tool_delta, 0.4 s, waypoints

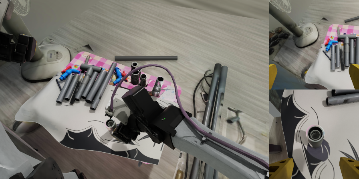R -45 554 234, -54 78 30, 44 -5 90, 60. L -326 291 353, -16 59 79, 94 34 -6, 94. Camera 701, 0 83 56, 100 0 0

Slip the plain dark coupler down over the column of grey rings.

R495499495501500502501 L500499501500500500500
